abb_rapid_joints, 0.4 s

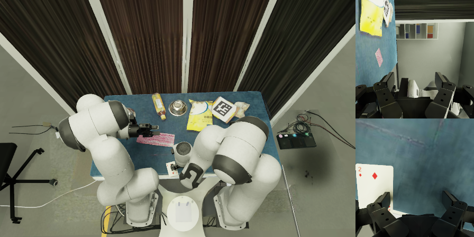R joints 58 9 -2 -167 -4 176 -7, 179 21 8, 1 -1 -100, 38 -93 1, 85. L joints 19 16 10 -149 -65 81 32, 332 173 188, 5 -100 0, 0 0 100, 68. Camera -133 39 1189, 48 2 -88, 3 -100 0
T_ROB_R: MoveAbsJ [57.5,8.6,-1.6,-167.4,-4.0,176.0,-7.1], vmax, fine, tool0;
T_ROB_R: g_MoveTo 85.0;
T_ROB_L: MoveAbsJ [19.4,16.0,10.5,-148.8,-64.6,80.8,32.3], vmax, fine, tool0;
T_ROB_L: g_MoveTo 67.9;

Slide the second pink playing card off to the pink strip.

T_ROB_R: MoveAbsJ [60.7,2.9,3.0,-167.1,-1.5,170.1,2.8], vmax, fine, tool0;
T_ROB_R: g_MoveTo 74.0;
T_ROB_L: g_MoveTo 68.1;
